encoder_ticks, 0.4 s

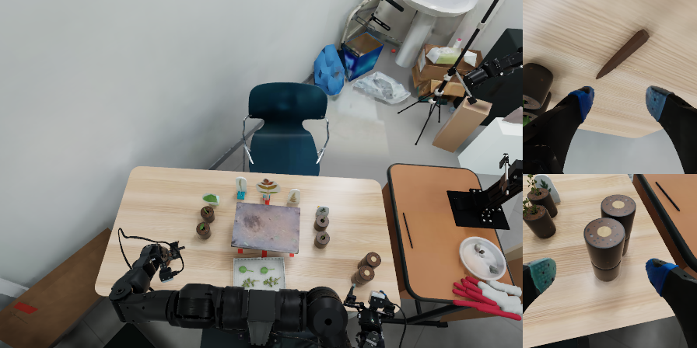R joints -53 22 30 84 31 22 21, 133 -381 143, 89 -18 -41, -20 -98 0, 89. L joints -9 -71 44 76 88 -13 -32, 244 367 84, 32 3 -95, -34 94 -8, 53. Camera -124 15 1309, 52 0 -85, 4 -100 2
1443,2293,2386,3005,2404,2302,2287,89,1942,1237,2544,2912,3053,1906,1688,53

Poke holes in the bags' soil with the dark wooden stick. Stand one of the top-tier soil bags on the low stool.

1443,2293,2386,3005,2404,2302,2287,88,1863,1235,2674,2896,3065,1900,1742,53
